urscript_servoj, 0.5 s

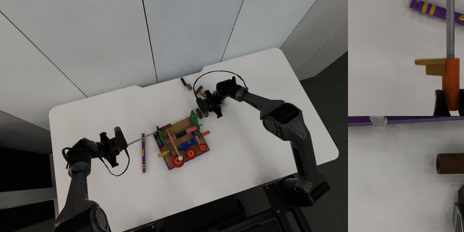R joints 8 148 -104 13 53 -88, 443 -148 19, -2 23 -97, 100 8 0, 8. L joints 2 118 -72 -18 50 103, 381 308 100, 7 -26 -96, -99 -11 -5, 15. Camera 197 119 916, 29 -10 -95, -33 -94 0
servoj([0.1425, 2.5805, -1.8094, 0.2244, 0.9166, -1.5415]) # right
rq_move(234) # right
servoj([0.0352, 2.0558, -1.2636, -0.3138, 0.8656, 1.7916]) # left
rq_move(218) # left

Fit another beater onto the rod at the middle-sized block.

servoj([0.1449, 2.4488, -1.7935, 0.2186, 0.9603, -1.5313]) # right
rq_move(255) # right
rq_move(255) # left
